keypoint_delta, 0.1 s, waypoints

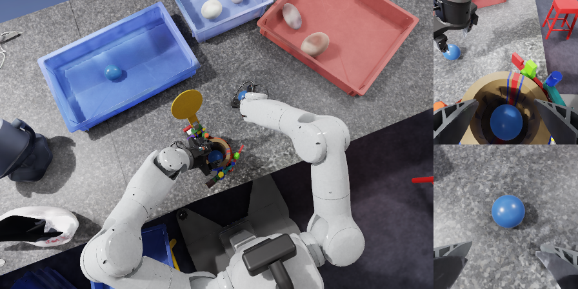R 130 1148 467, -2 90 43, 99 6 -8, 78. L -4 1046 233, 62 72 31, 43 2 -90, 65. Camera 1257, 0 97 24, 100 0 0

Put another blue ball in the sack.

R497519511503501505513493508 L499500500498500504502500496
